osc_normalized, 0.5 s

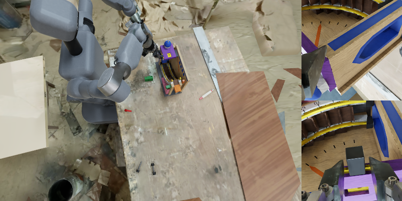R 503 50 241, 50 7 -86, -13 99 1, 31. L 465 172 205, 54 -60 -59, -7 67 -74, 80. Camera 379 -507 1088, 3 26 -96, 100 -8 1

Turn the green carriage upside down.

[-0.112, -0.173, 0.310, 0.085, 0.049, 0.002, 0.30, -0.041, -0.133, -0.146, 0.219, -0.069, -0.391, -0.99]
